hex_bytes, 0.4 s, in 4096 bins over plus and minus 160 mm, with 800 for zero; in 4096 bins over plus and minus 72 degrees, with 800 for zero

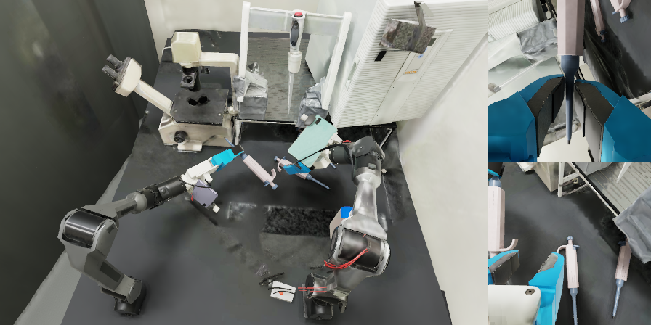R 187 830 560, -41 79 46, 64 -10 76, 49. L 1 818 599, 79 10 60, -29 93 22, 9. Camera 992, 2 83 56, 100 -3 0

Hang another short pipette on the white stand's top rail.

5E0A14AD1837793792AF255F61A8C68B469A647FFF
